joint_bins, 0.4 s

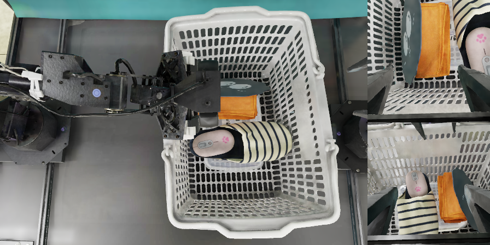R joints -8 -64 39 10 48 -10, 1 -252 387, 0 93 -37, 100 0 1, 63. L joints -5 0 4 21 52 -8, 20 -12 283, 23 -59 -77, -96 -2 -28, 64. Camera -157 0 799, 24 5 -97, 3 -100 -4

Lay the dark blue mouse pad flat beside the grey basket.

132 128 127 123 128 133 253 126 146 104 137 150 124 255
